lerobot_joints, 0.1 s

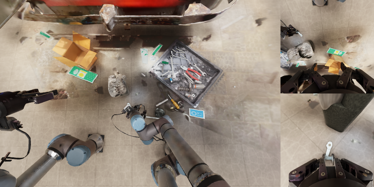R joints 121 -79 141 -171 -85 -194, 300 33 14, 22 24 -95, 73 -69 0, 28. L joints 73 -126 112 -102 -82 -14, 373 391 412, 47 0 -88, 1 100 0, 88. Camera 317 -63 819, 16 4 -99, 5 -100 -3
{"right_j1.pos": 120.7, "right_j2.pos": -78.7, "right_j3.pos": 140.9, "right_j4.pos": -171.0, "right_j5.pos": -84.9, "right_j6.pos": -194.1, "right_grip.pos": 32, "left_j1.pos": 72.6, "left_j2.pos": -126.2, "left_j3.pos": 111.9, "left_j4.pos": -102.2, "left_j5.pos": -81.9, "left_j6.pos": -14.4, "left_grip.pos": 100}

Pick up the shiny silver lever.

{"right_j1.pos": 122.7, "right_j2.pos": -84.9, "right_j3.pos": 137.4, "right_j4.pos": -161.2, "right_j5.pos": -84.4, "right_j6.pos": -195.4, "right_grip.pos": 0, "left_j1.pos": 72.6, "left_j2.pos": -126.2, "left_j3.pos": 111.9, "left_j4.pos": -102.2, "left_j5.pos": -81.9, "left_j6.pos": -14.4, "left_grip.pos": 100}
